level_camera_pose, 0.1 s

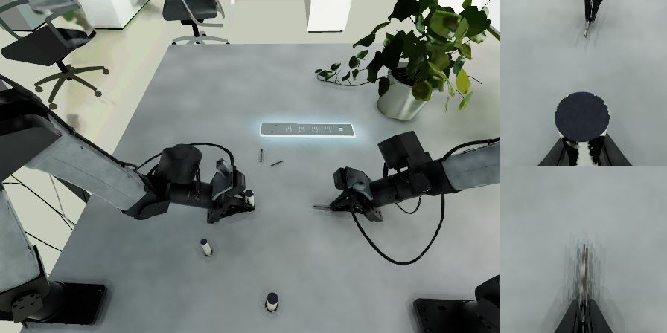R 193 542 303, -72 68 8, 7 -4 100, 6. L -20 519 301, 89 45 6, 7 -1 -100, 19. Camera 565, -2 78 62, 100 3 0
R548636326428568508507496600006 L495630325589545506507499400019

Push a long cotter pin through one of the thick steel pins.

R542630321424563519525500597000 L502630326589544490489499401000
